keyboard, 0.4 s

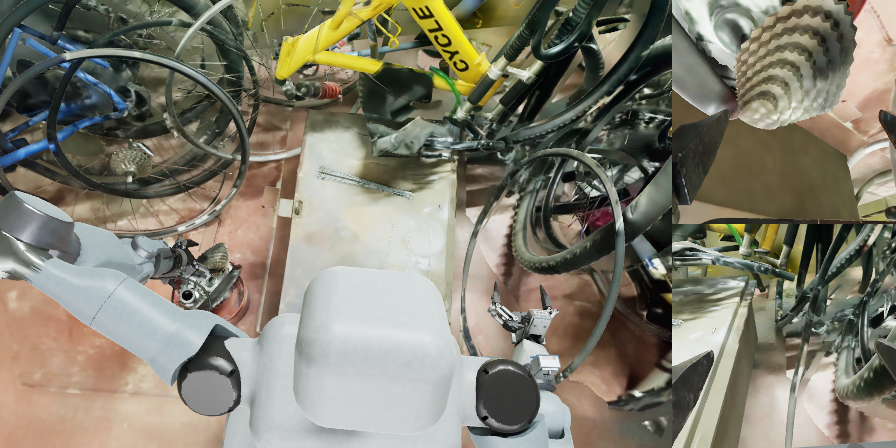R 428 1107 243, 8 31 95, 100 -1 -8, 101. L -334 1298 355, 33 90 28, -64 0 77, 92. Camera 1526, 1 94 33, 100 -1 0

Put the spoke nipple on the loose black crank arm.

L> d24 r82 w9 k2 q4 j2 x8
